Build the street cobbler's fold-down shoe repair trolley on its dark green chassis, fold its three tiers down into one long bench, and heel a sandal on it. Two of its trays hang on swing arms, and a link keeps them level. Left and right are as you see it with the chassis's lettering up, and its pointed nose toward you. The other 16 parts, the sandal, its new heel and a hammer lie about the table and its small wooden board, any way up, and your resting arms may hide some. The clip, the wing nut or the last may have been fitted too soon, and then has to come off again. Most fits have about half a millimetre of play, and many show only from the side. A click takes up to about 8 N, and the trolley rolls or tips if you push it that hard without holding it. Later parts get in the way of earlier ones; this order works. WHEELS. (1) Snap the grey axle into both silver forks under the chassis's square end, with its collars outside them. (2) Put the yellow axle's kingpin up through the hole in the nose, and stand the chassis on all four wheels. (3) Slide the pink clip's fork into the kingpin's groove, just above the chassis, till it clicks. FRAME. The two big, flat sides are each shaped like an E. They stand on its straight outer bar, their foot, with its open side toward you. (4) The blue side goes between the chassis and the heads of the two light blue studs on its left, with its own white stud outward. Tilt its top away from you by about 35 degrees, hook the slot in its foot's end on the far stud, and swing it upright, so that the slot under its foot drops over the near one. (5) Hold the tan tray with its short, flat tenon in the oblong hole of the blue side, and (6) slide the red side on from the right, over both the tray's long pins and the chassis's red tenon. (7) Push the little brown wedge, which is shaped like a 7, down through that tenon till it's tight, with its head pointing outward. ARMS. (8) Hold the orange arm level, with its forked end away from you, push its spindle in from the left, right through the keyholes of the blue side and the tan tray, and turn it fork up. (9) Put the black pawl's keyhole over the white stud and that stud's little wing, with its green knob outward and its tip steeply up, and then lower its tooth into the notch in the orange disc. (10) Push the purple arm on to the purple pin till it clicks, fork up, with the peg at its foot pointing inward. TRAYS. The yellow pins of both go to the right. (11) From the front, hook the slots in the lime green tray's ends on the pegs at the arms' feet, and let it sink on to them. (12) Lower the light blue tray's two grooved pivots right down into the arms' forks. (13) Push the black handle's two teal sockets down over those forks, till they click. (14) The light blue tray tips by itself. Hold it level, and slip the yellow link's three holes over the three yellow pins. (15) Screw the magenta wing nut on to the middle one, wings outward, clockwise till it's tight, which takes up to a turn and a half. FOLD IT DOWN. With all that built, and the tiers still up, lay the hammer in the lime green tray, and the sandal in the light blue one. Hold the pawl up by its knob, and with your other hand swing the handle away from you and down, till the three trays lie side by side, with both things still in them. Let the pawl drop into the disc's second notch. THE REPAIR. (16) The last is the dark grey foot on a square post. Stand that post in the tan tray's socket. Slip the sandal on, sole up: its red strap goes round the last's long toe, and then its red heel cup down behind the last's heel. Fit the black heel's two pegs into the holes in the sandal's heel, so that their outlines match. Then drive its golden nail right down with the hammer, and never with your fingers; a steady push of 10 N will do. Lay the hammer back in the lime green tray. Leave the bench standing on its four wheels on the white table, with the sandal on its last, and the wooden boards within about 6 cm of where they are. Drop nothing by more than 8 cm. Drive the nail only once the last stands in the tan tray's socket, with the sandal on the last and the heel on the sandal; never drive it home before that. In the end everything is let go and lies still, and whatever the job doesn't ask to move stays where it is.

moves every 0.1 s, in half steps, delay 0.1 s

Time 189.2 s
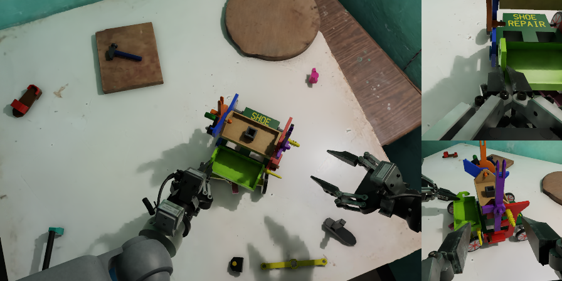C571 R549681299431546555558490581059e661587222 L499712310538550578590500457005e393639217

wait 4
L505500510
L511500519502502500496
L512500525
L508504525
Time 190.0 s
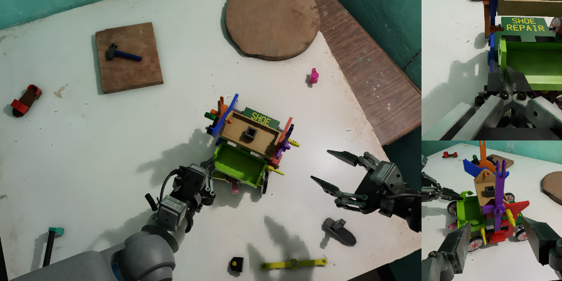C571 R549681299431546555558490581059e661587222 L501712312539549578590499456005e394641218

L507504519
L505506512
L503506510
L503506510
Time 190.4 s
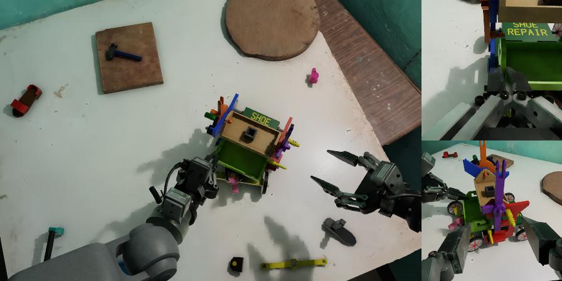C571 R549681299431546555558490581059e661587222 L502713316539549578590500456005e396643220

L503504512
L505502512
L505500514
L505500514
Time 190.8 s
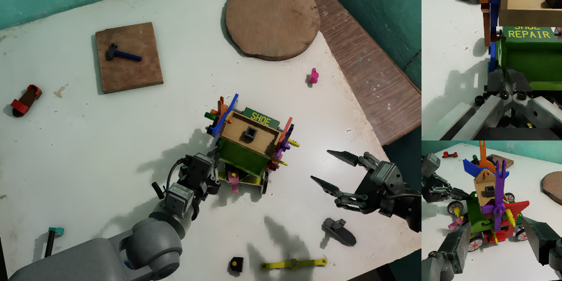C571 R549681299431546555558490581059e661587222 L503713318539549578590500456005e397645222

L505502514
L505502512
L505502512
L505500514
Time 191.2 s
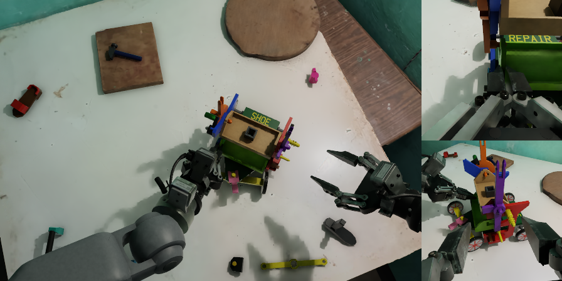C571 R549681299431546555558490581059e661587222 L504713321539549578590500456005e398647223

L505500514
L505500514
L505500512
L505500512
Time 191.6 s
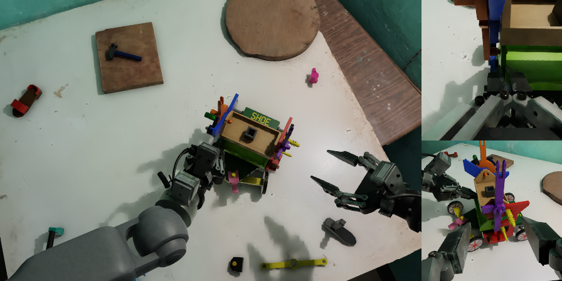C571 R549681299431546555558490581059e661587222 L506713324539549578590500456005e399649225

L503500508e506514500
Le504510498
hold
hold
